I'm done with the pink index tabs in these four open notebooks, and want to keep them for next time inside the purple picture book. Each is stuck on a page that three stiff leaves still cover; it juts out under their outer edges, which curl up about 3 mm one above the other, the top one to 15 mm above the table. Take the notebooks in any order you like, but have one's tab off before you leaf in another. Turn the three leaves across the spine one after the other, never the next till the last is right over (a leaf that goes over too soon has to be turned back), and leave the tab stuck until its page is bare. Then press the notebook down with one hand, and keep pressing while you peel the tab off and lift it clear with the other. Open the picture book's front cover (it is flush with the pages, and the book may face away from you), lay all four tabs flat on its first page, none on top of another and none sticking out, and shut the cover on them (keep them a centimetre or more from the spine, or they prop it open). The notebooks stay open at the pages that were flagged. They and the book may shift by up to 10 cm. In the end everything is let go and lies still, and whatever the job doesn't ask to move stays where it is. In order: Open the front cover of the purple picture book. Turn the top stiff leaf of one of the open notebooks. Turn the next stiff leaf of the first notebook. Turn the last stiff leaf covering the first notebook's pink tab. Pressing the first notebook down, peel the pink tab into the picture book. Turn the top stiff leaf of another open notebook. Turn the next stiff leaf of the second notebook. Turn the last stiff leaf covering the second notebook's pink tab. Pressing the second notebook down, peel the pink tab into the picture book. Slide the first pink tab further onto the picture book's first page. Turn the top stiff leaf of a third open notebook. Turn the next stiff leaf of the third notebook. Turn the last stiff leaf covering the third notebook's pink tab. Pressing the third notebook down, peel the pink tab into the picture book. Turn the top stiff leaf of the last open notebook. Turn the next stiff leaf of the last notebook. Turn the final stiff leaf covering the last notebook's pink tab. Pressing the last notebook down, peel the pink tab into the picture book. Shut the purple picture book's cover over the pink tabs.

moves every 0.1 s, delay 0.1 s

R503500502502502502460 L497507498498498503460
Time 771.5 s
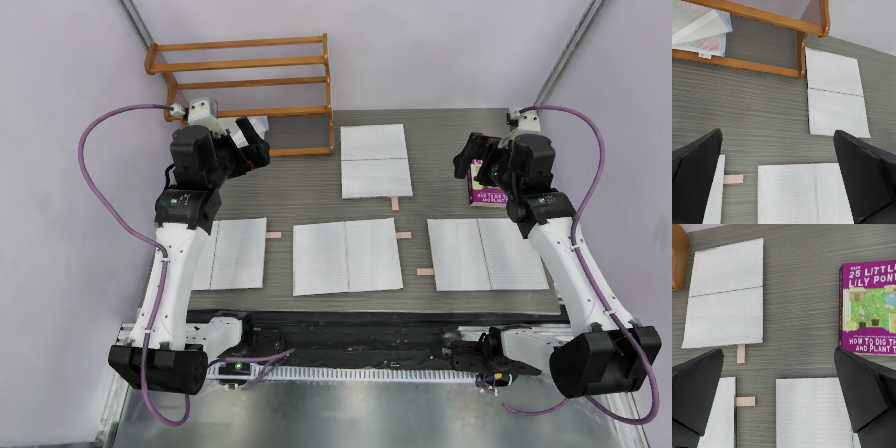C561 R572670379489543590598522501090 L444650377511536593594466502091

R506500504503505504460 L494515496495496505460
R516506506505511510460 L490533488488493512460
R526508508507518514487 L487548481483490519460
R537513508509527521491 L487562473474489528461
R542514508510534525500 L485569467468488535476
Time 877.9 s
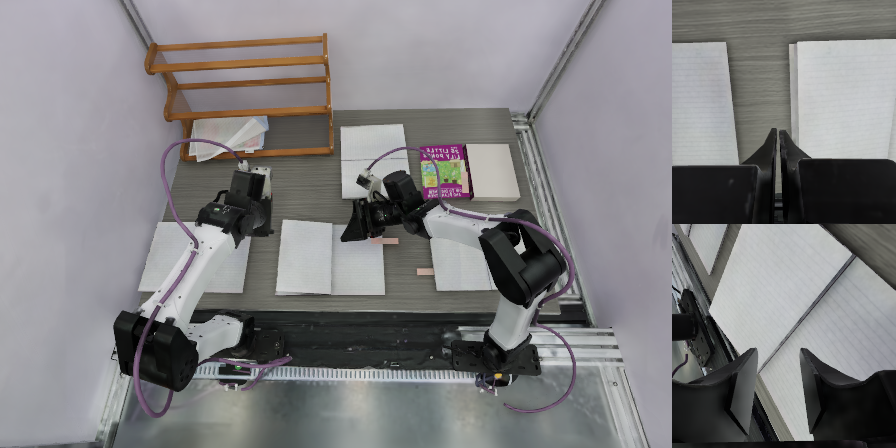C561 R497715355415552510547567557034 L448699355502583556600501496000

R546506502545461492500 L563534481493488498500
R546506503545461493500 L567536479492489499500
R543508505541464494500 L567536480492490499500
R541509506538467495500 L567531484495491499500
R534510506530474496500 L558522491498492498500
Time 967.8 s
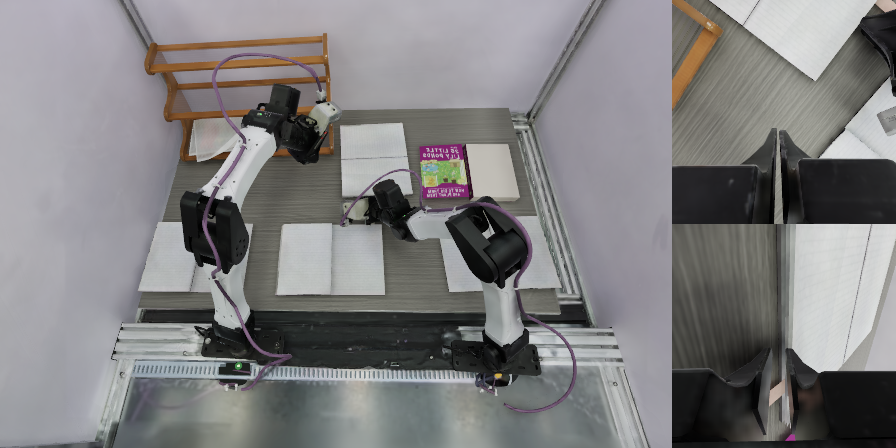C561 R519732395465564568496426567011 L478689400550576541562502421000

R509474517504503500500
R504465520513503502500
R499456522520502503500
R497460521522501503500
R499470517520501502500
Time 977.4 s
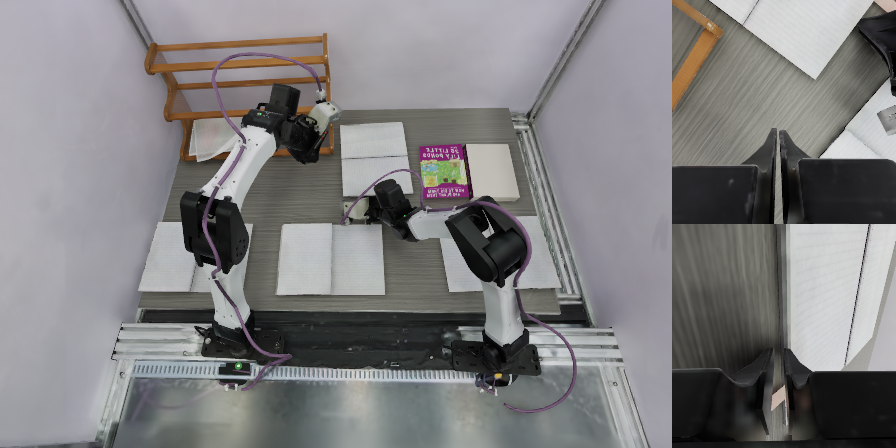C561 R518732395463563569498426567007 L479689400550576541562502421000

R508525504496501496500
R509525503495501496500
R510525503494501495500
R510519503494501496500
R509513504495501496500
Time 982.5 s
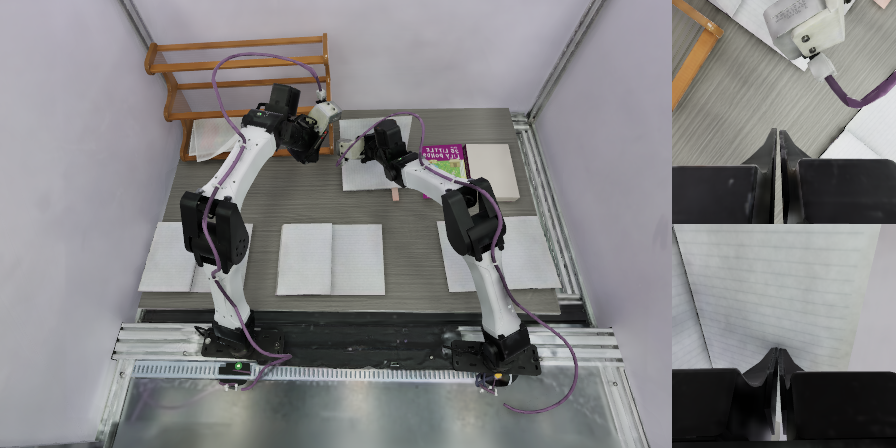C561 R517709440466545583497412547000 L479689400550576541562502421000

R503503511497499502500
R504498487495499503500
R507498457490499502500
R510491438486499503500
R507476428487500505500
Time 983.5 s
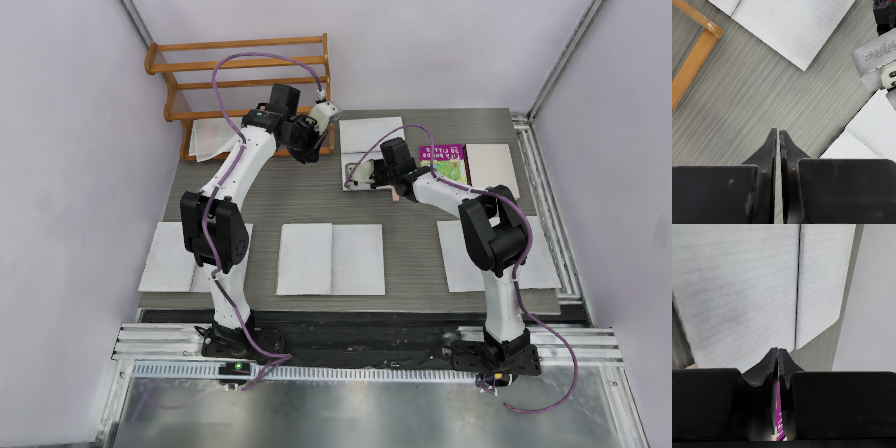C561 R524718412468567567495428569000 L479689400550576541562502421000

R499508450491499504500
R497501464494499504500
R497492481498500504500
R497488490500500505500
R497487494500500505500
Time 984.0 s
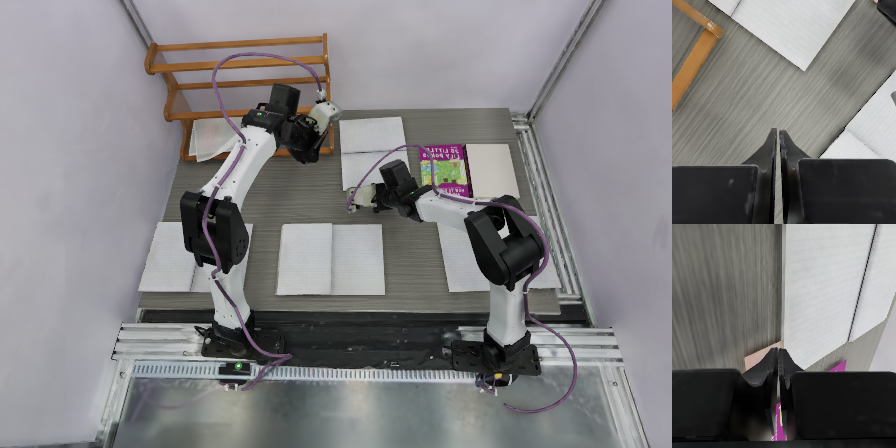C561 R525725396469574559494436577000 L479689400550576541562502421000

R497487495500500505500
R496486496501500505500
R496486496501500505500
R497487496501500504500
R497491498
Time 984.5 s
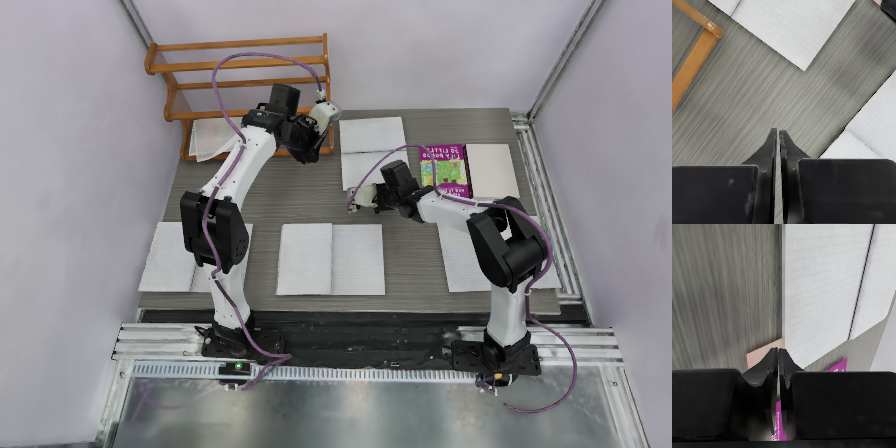C561 R525723395468573560495436577000 L479689400550576541562502421000

R498497499
R499503499
R500504499
R500504499
R501504499
R501504499
R501504500
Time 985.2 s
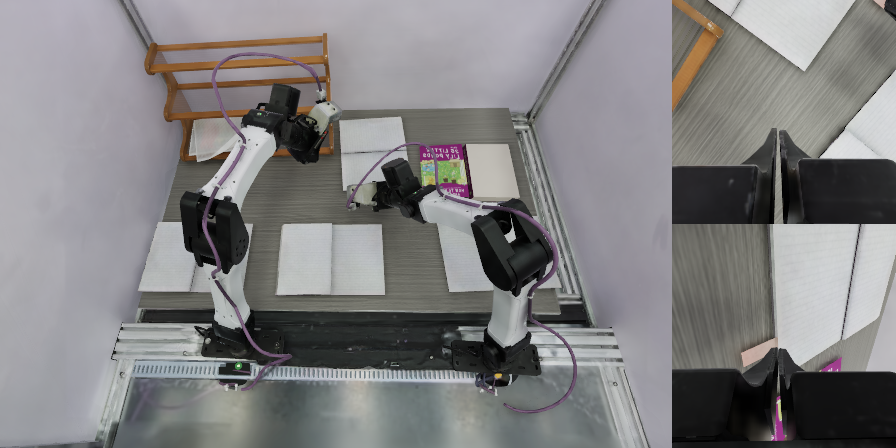C561 R524721395465572560497435576000 L479689400550576541562502421000

R501503500
R501503500
R501502500
R501503500
R501502501
R501502501
R501502500
R501502500
R501502500
R500502500
R497503507505501500500
R494504514510502500500
R489511515513502500500
R484516515515501500500
R490519513511501500500
R497520513507500501500
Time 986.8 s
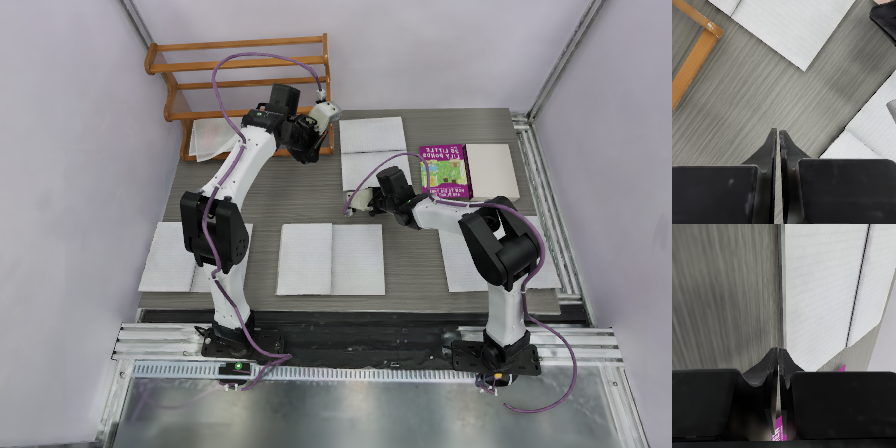C561 R521728396466569564497431572000 L479689400550576541562502421000

R503514514505501501500
R506508514504502501500
R505507511503501501500
R506511509
R506513508
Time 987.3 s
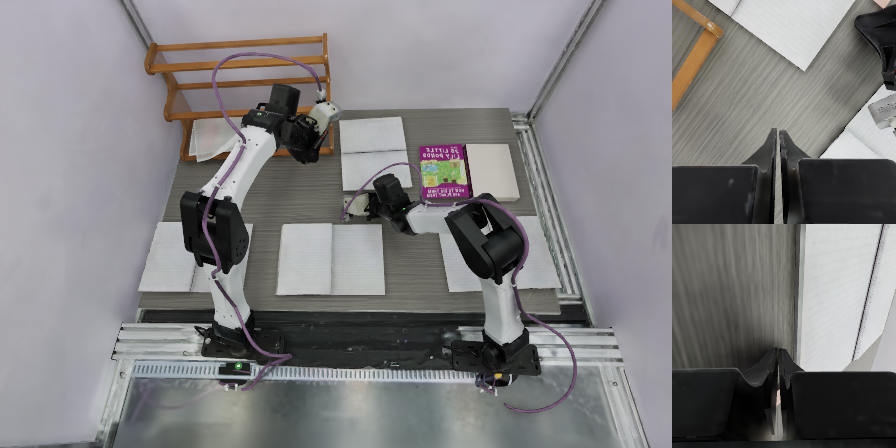C561 R519733398465566566497428569000 L479689400550576541562502421000

R506515507
R506516507
R506517507498501499500
R506518508
R506519508496501499500
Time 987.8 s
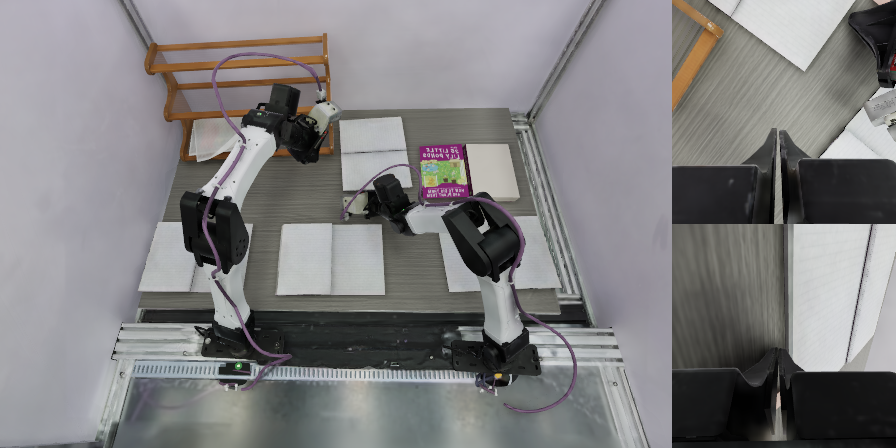C561 R518733400464562569497425566000 L479689400550576541562502421000

R508522506494501498500
R510525503492501497500
R512525502491501496500
R513525502490501496500
R513519503491502496500
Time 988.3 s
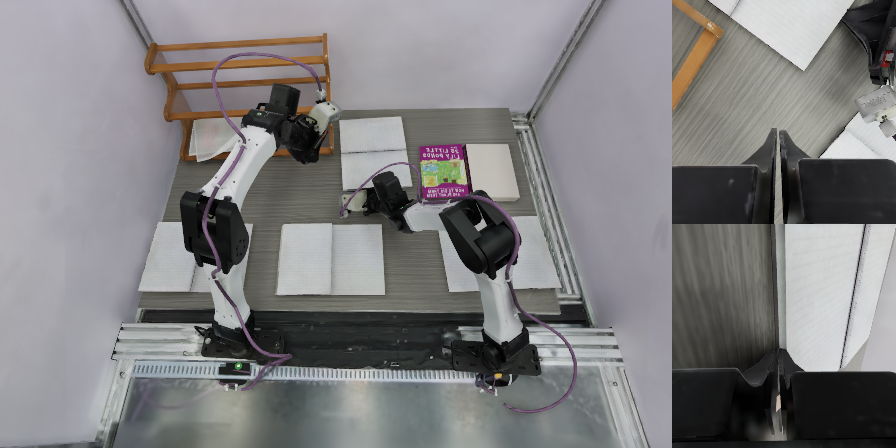C561 R518733403463561570497424565000 L479689400550576541562502421000

R513512504492502497500
R512506504493502498500
R512499505494502498500
R512495507495502498500
R512491508496503499500
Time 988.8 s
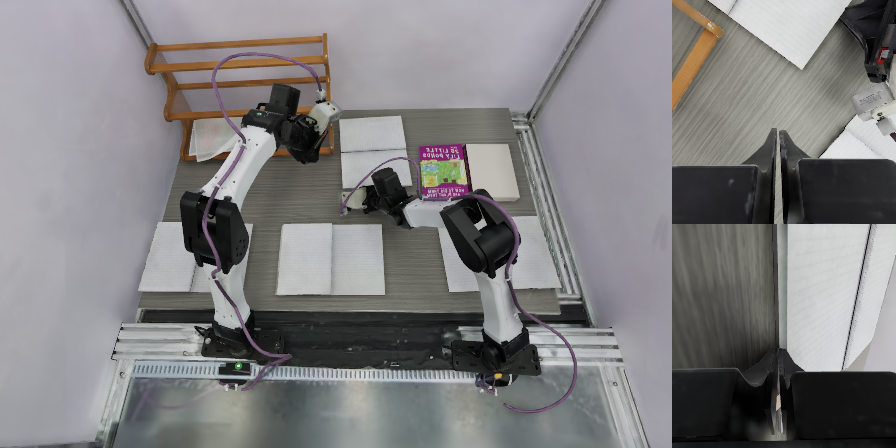C561 R517733404464564568496426568000 L479689400550576541562502421000

R513482513501504499500
R513473518506505500500
R509464521514504501500
R505455522521504502500
R505459521522503502500
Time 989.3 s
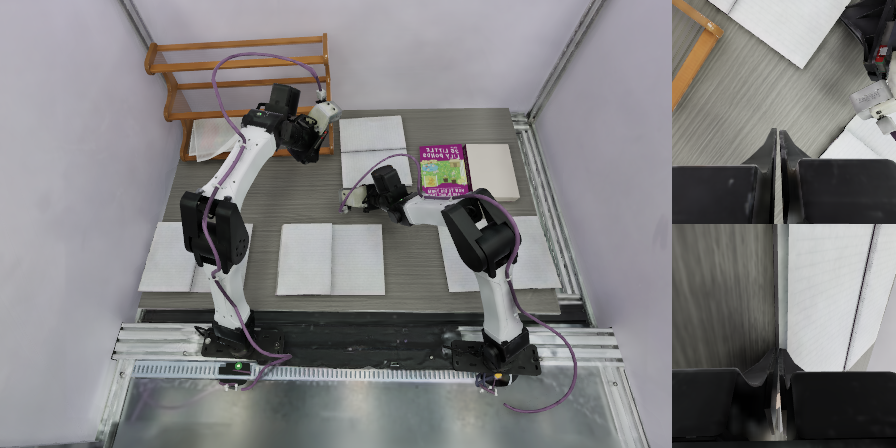C561 R518732405464565567495427568000 L479689400550576541562502421000

R505466517521502502500
R505469514517502502500
R504470513514502502500
R504471513511502502500
R504473512509502502500
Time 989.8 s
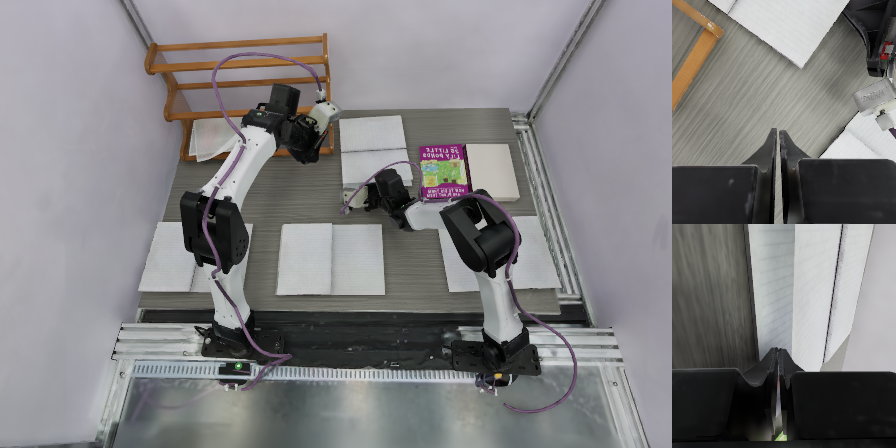C561 R519729407464556575496419558000 L479689400550576541562502421000

R505476510508502501500
R504477509507502501500
R503479508506502501500
R502481506505501501500
R501485504504501502500
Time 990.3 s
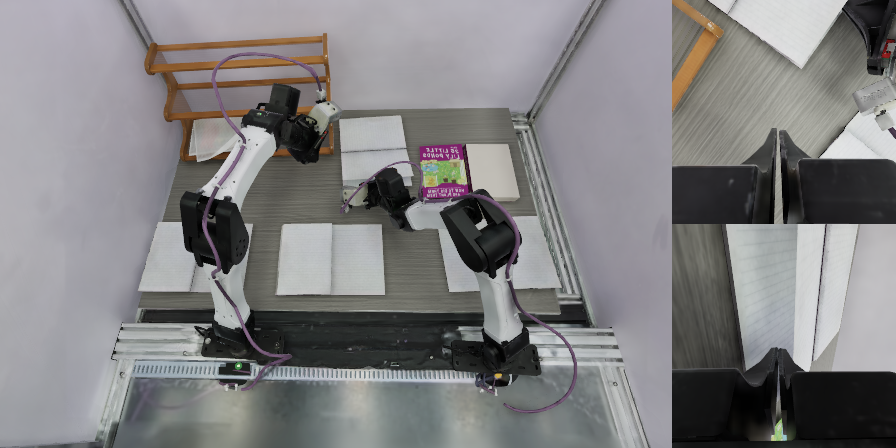C561 R519726409465552578496416554000 L479689400550576541562502421000

R501490503
R501497501
R501504500
R501505499
R501505499
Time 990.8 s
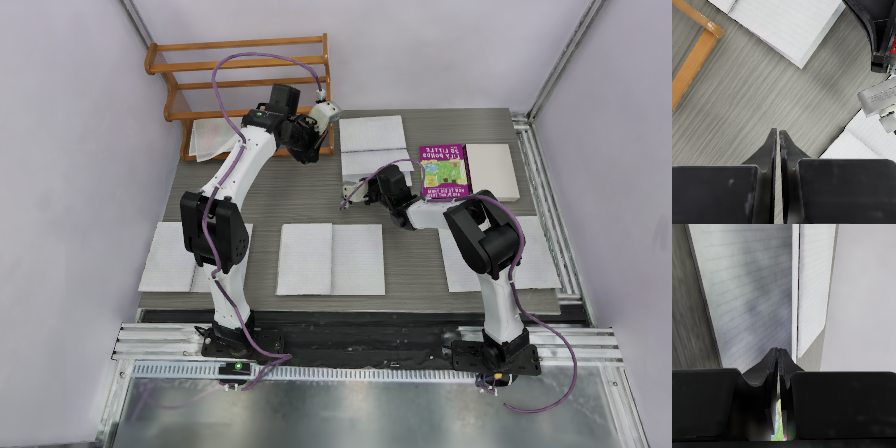C561 R519722410464548580498414551000 L479689400550576541562502421000

R501505499
R500505499
R500505499
R500505498
R500505498
R500505499
R500504499
R500504499
R500504499
R500504499
R500503499
R500503502498499498534
R501502504497498497534
R500492517497498497529
R499479530498498497500
R495466546501498499500
R493464552502497499500
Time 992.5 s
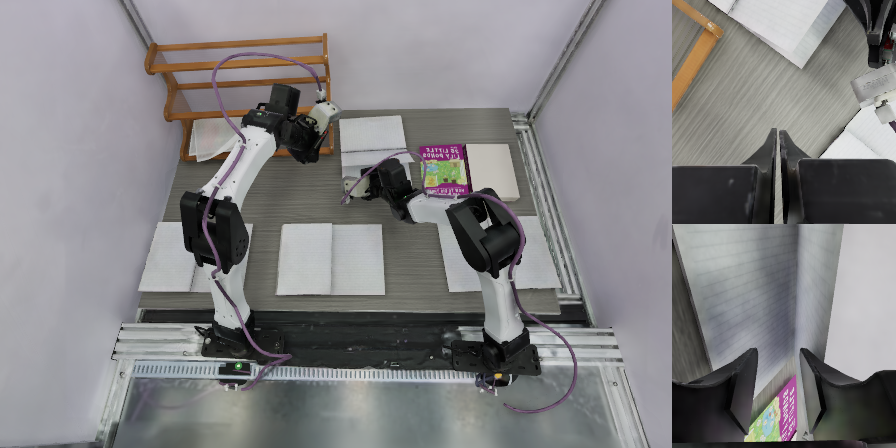C561 R520719415467551579497415553034 L479689400550576541562502421000

R493477554501496498500
R493489555499496497500
R493503555498496497500
R493510555498496498500
R494511545499497499500
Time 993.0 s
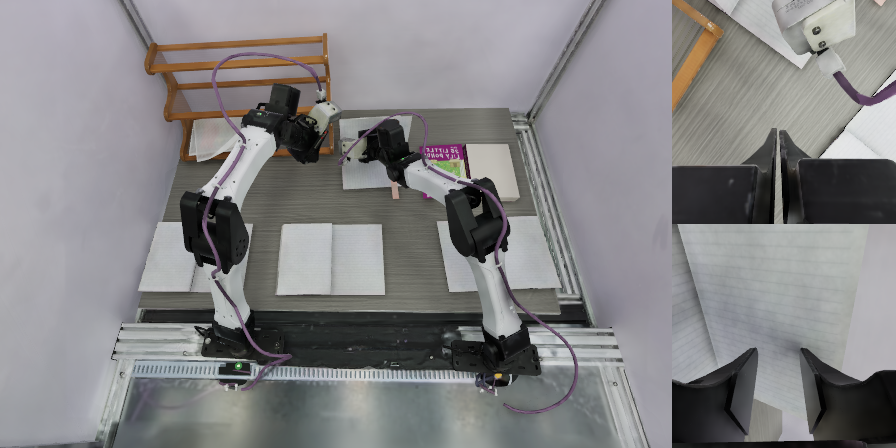C561 R519708439467545583499412547034 L479689400550576541562502421000

R494509535500497500500
R496506516498499502500
R495501503497500505500
R499503486491505511500
R502506476485510516500
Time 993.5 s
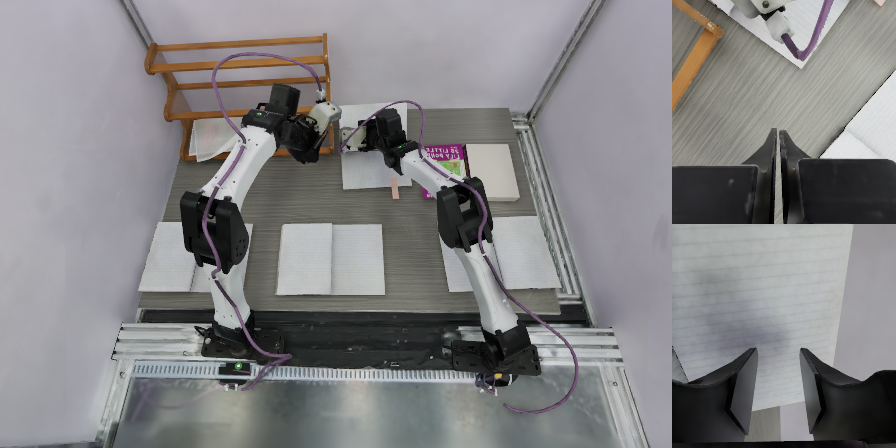C561 R520712449468546583501413549034 L479689400550576541562502421000

R506509463478517522500
R510499456474524526500
R510485453474530529500
R508478452474535530500
R506480451474538530500 L503501507502498499500
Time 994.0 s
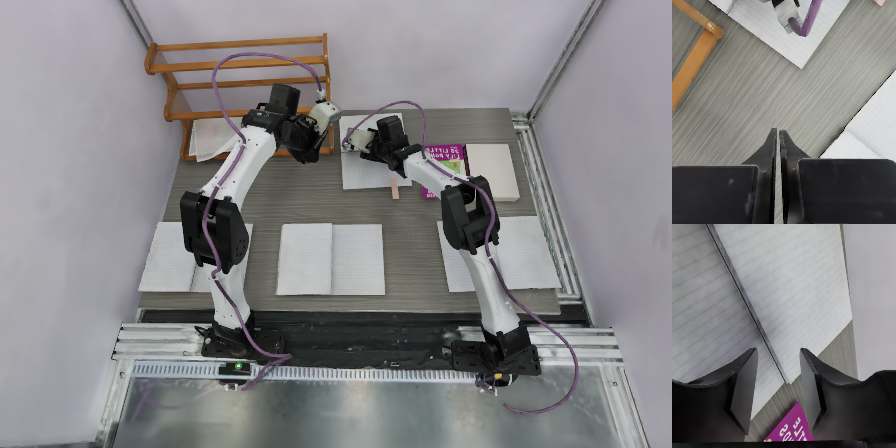C561 R525722436475563574533434568034 L479689400550576541562502421000

R505487449473539529500 L506502514505495498500
R505491450474541527500 L513507523508490495500
R505489452476542526500 L517514530511485494500
R504484456479544524500 L523526531511479491500
R502477459483545524500 L527530534514474489500
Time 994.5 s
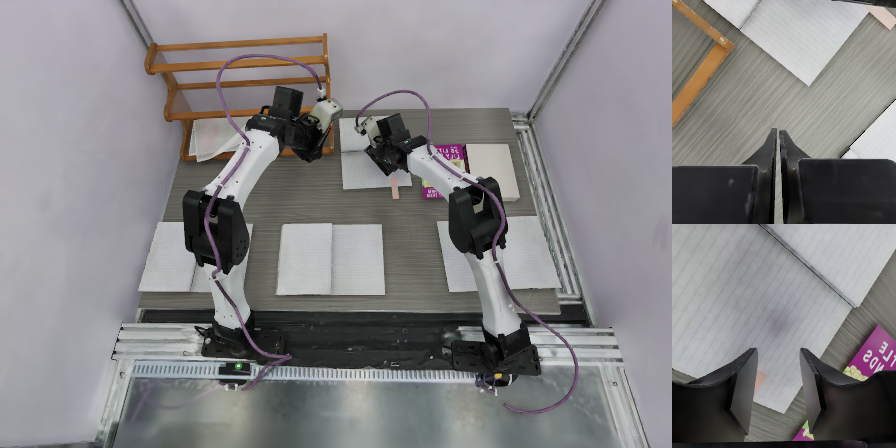C561 R529724420486579560578471556034 L482691405550572549567503426000

R501475463488543521500 L530535533514471488500
R501477464491540519500 L530537533515470487500
R502484467493533514500 L528540528512474490500
R503494466493527510500 L524549523507479493500
R503499472495518505500 L515550514501486498500
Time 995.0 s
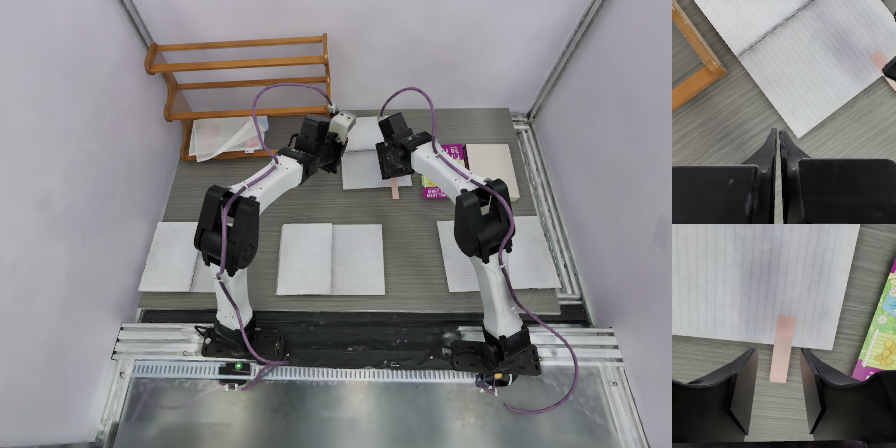C561 R531722408495586551599496516034 L494705410542560568584502446000

R502500476496510502500 L508547507498491501500
R500494484499505501500 L501532503498494501500
R498487491 L499522503500496501500
R497482496 L498518502500497501500
R496481499503500500500 L497520501499497502500
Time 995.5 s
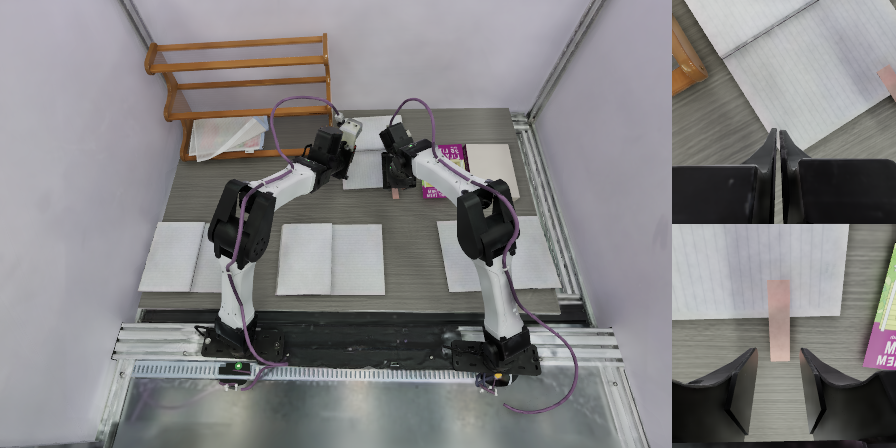C561 R533727401499589545600499504034 L498713412539559570587501451000

R496482499503500500500 L496520500498497502500
R496483499503500500500 L496521500498497502500
R496484499 L497520499498497502500
R497486499 L498516499498498502500
R499492500 L499507500
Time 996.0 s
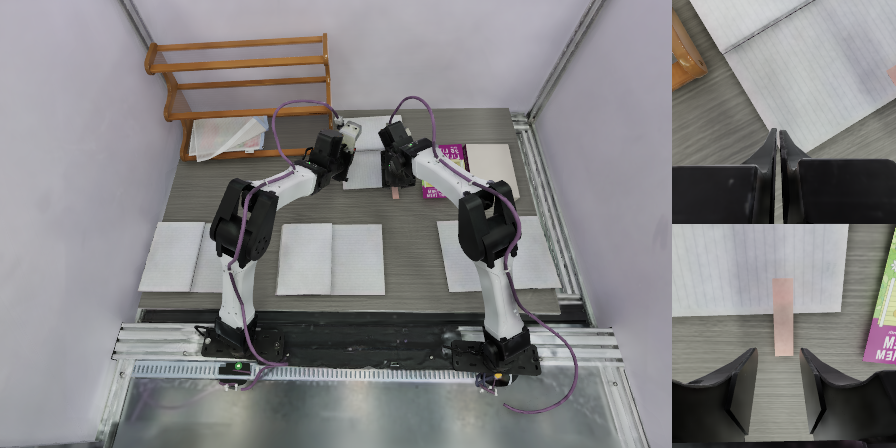C561 R532723400498588547600500504034 L497717412537561571588501453000

L501499501
R501502501 L501495502
R501502502 L501495501
R500502502 L501495501
R500503502 L501496501
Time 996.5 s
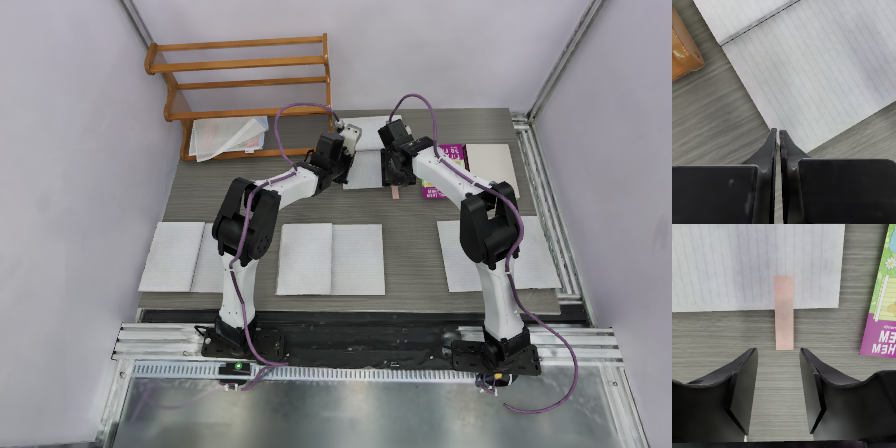C561 R532721400499588548600499504034 L497719412535562570589502454000

R500503501 L501496501
R500503501 L501496501
R500504501 L501496501
R500504501 L501496501
R500504501 L501496501
R500504501 L501496501
R501504501 L501496501
R501504500 L501496501
R501504500 L501496501
R501504500 L501496501
R501504500 L501496501
R500504500 L500497501
R500502500 L500497500
hold
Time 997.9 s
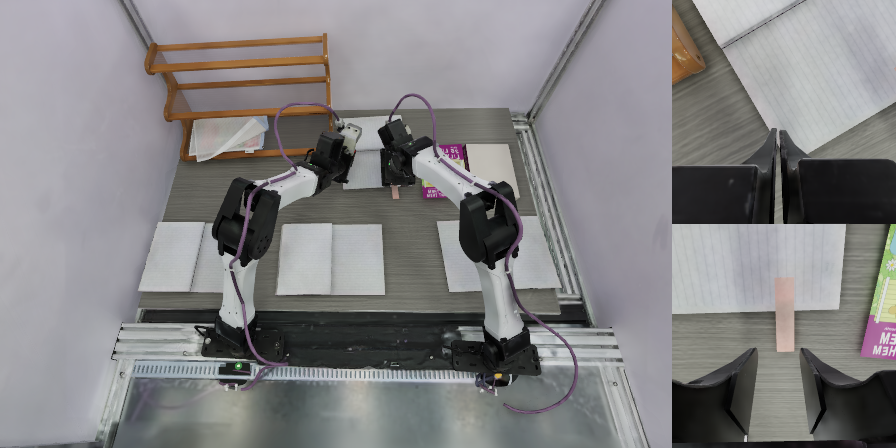C561 R532722400499588547600499504034 L497719412535561571589502454000

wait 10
R500502503501499500500 L503500501502500499500
R500505506502499501500 L505502503
R502513509 L510510502503500499500
R504520509 L513517502503501498500
R505524506 L513520503503500498500
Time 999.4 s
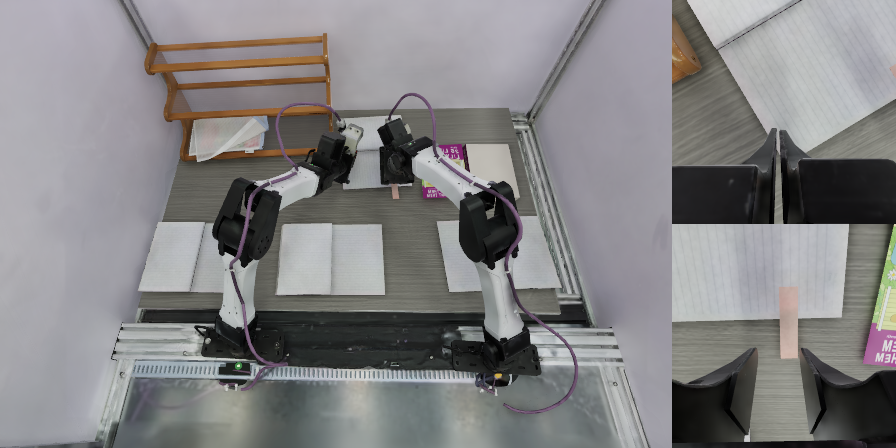C561 R531721403497586551600501504034 L499718412536560571588502453000

R506528502 L507528501500500500500
R504525499498499499500 L501537500
R502522497 L497543498496499502500
R501517496 L495541498496499502500
R501515496498498499500 L494539496496498502500
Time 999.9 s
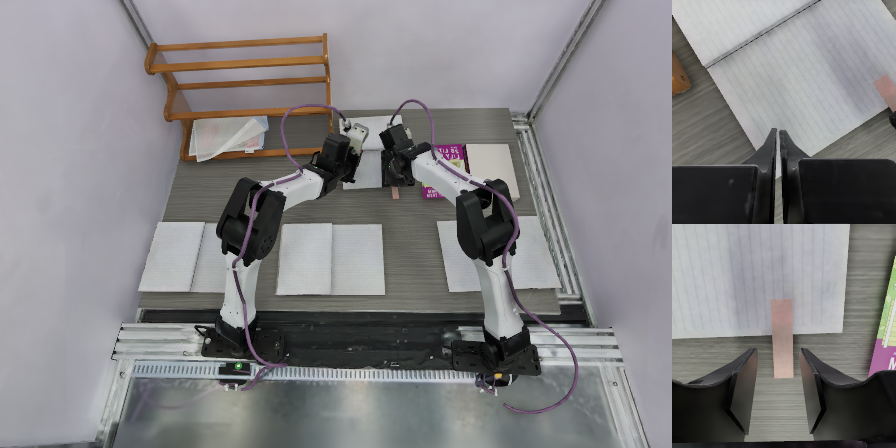C561 R533728404498586551600501503034 L503718413539556573587502452000

R501515496497499499500 L494538496496499502500
R501516495497498499500 L494539496495499502500
R502517494496498499500 L494541495495499503500
R502516493496499499500 L493543494494499503500
R502514493497498499500 L494540494494499503500
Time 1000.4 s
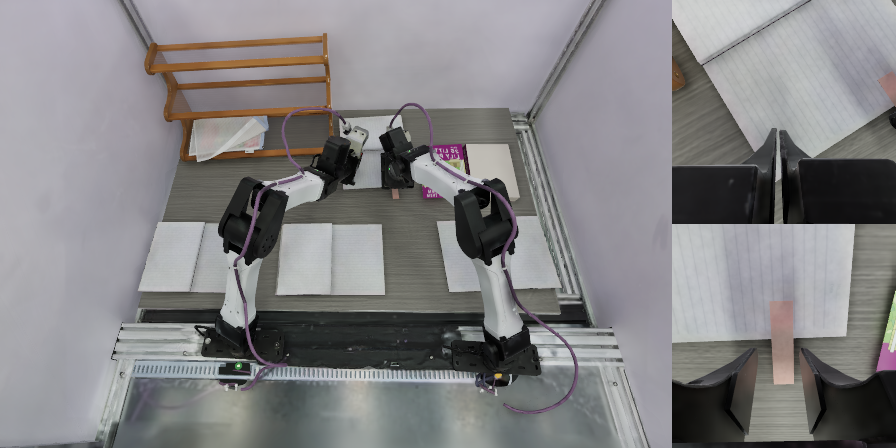C561 R533730404498587550600500503034 L503721413539556573587502452000

R502512494497499499500 L494536494495499503500
R502511494497498499500 L494534495495499503500
R502509495497498499500 L494532495496498502500
R502508495497498499500 L494532495496499502500
R502508495497499499500 L494532495496499502500
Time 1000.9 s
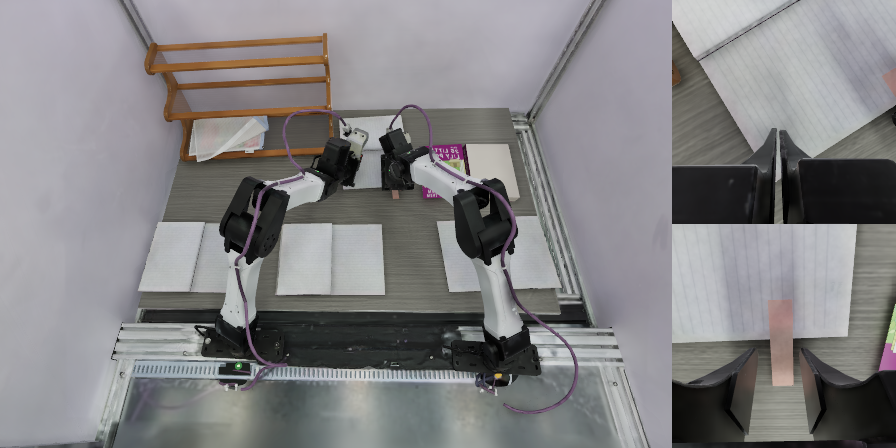C561 R533732404499587550600500503034 L503722413539557572587502452000

R502508495 L494530495495499503500
R502507495 L495520497497499502500
R502505496 L498506499
R501503497 L498505499
R501502498 L498506499
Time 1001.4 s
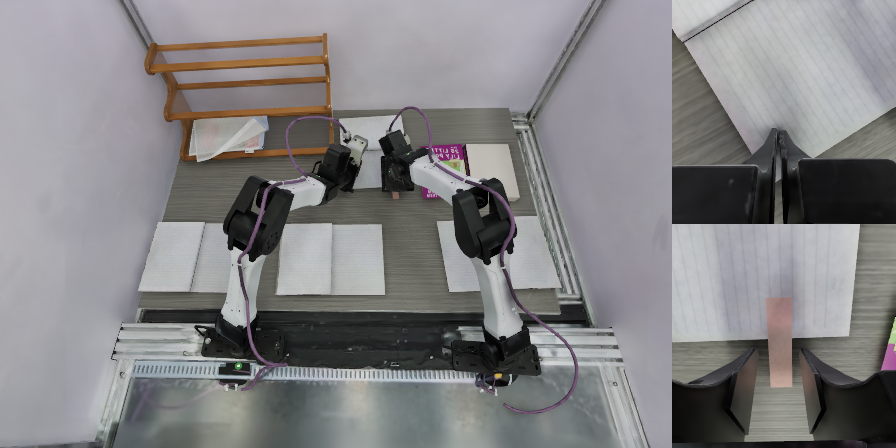C561 R533733403499587548600499503034 L502729412538560571588502452000

R501502498 L498505499
R501502498 L498505499
R501502498 L498505498
R501502498 L498505498
R501502498 L498505498
R501502498 L498505498
R501502498 L498505498
R501502498 L498505498
R501502498 L499504498
R501502498 L499504498
R502502498499500500477 L498504498
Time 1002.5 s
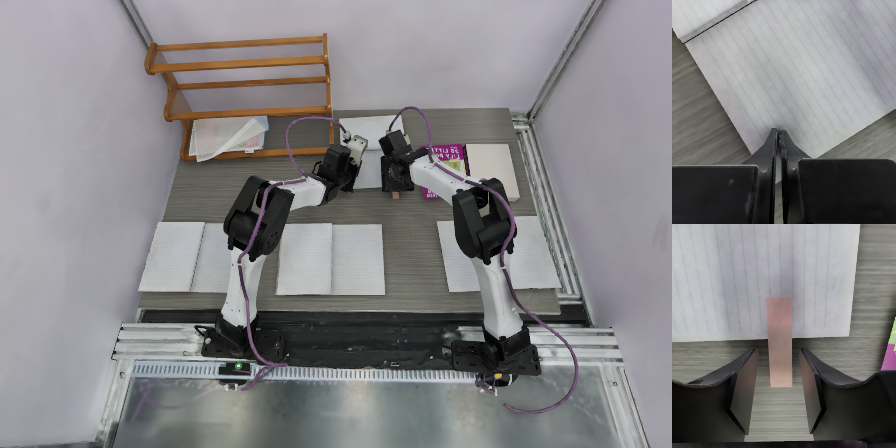C561 R533733403499587548600499504034 L502729412538559571588502452000

R502503498499500500477 L498504498
R502503498499500500483 L498504498
R500503497499500500495 L498504498
R500503498499500500495 L498504498
R500503497499500500495 L498504498
R500503497499500500505 L499504498
R500503497 L499504498
R502499495 L499504498
R503495493497500499500 L498504498
R503488493497500499500 L498504498
R503482493496500499500 L499504498
R503475495496500498500 L499504498
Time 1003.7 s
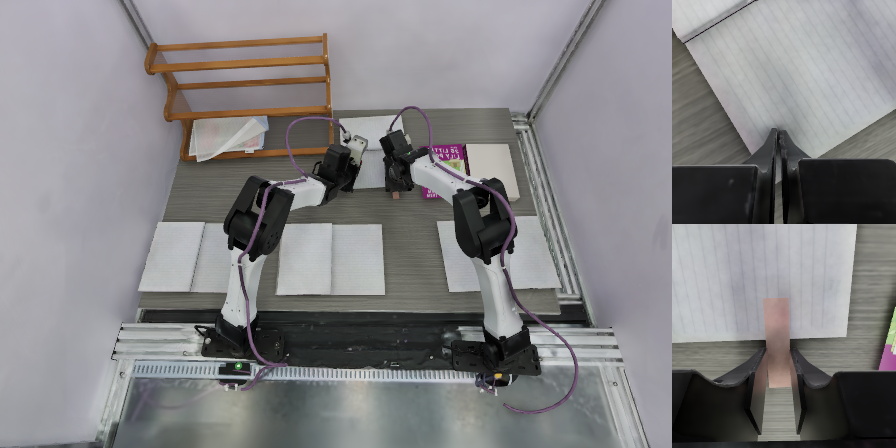C561 R534733403499588548600499503017 L502729412538559571588502452000

R503468498497500499500 L499504498
R501460503 L498504498
R500458506500499500500 L498504498
R504453506501498500500 L498504498
R506448507503497501500 L499504498
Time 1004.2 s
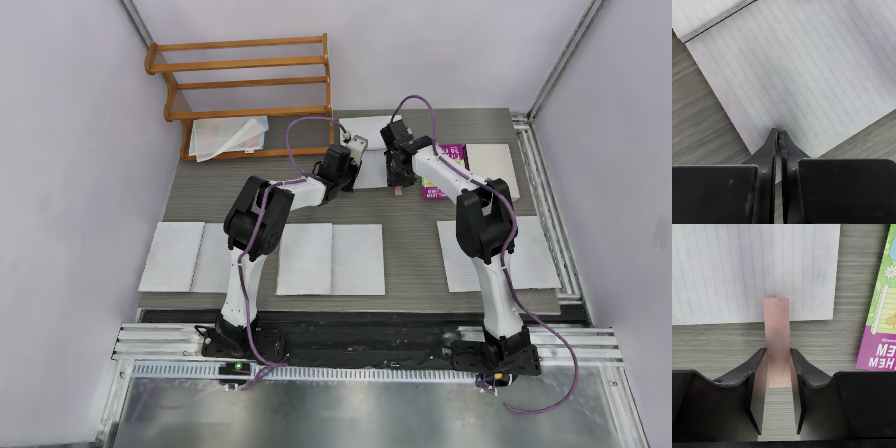C561 R534725402500590544600498504017 L502729412538559571588502452000

R527453506503497501500 L499504498
R546455506504498501500 L499504498
R567456506505499501500 L498504498
R580452505507500502500 L498504498
R584456503508499502500 L499504498
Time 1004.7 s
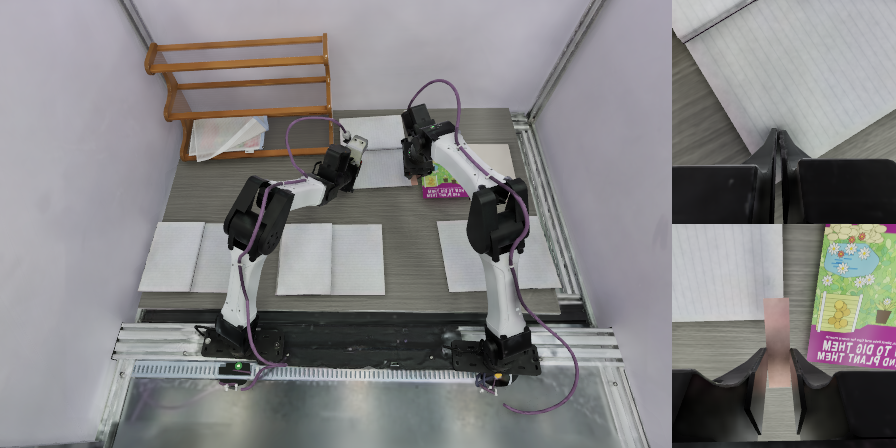C561 R549717405500591542600498504017 L502729412538559571588502452000

R581463503508498502500 L499504498
R578472504508498501500 L500499499499500500500
R576478504508498501500 L500494502501500499500
R573481507509498500500 L503482506504500498500
R570480509510499500500 L506470509506500496500
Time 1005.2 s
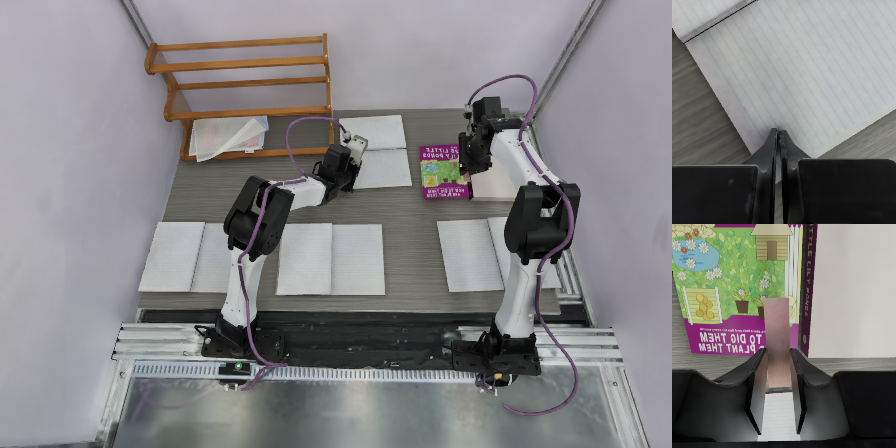C561 R585714403502591541600499498017 L502729412538559571588502452000

R552486511511499500500 L508459513509500495500
R536495512511499500500 L510447517511500493500
R514502508508498500500 L509448517511500494500
R499503505505497500500 L509449516511500494500
R494495507506497500500 L510450516511500494500
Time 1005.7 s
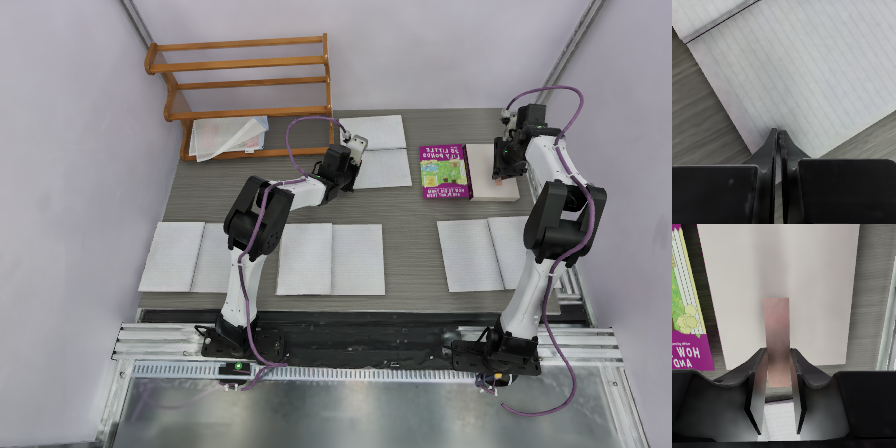C561 R605719402503590543600500493017 L502729412537559572588502453000

R495489509506498500500 L510450515511501493500
R495487509506498500500 L510450516511501493500
R495485510506498500500 L510450516511501493500
R495485509506498500500 L511452514510501493500
R495485509506498500500 L509457511509501494500
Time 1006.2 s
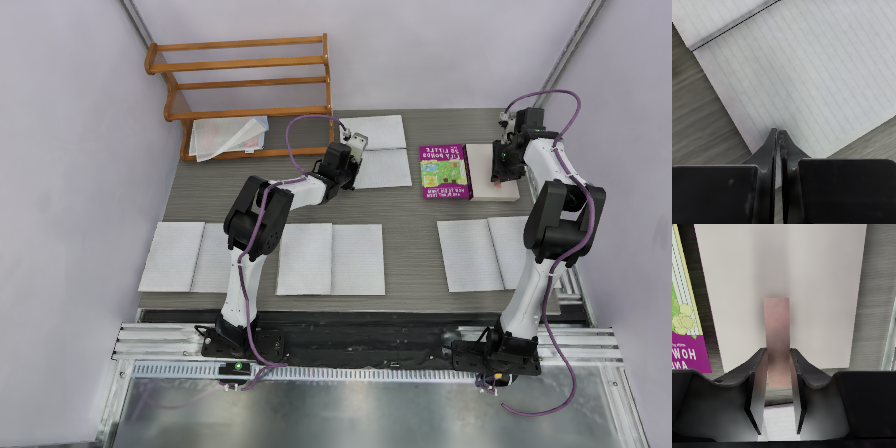C561 R605720402503590543600500494017 L502726414537557573588502453000

R495485509506498500500 L506468507507501495500
R496486507505499500500 L504484503504501497500
R496487505504499500500 L502499501
R498488503503500500500 L501509498
R499489502 L500510498
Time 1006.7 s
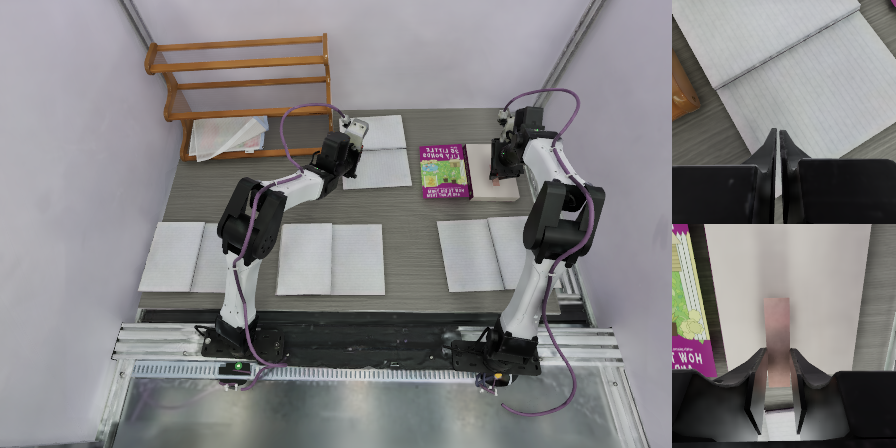C561 R604719404502589546600500495017 L504714417540548578588502453000

R501492502 L500510498
R501496501 L500510498
L500510498
L500510497
L500510497
L499510498
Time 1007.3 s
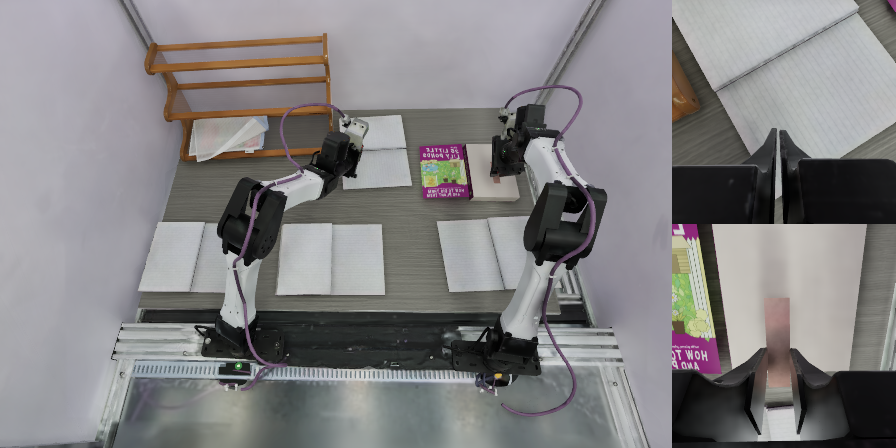C561 R604717404502588547600500496017 L504714417541548578588502453000

L499510498
L499510498
R500502499 L499509498
R500503499 L499506498
R500503499 L499503498
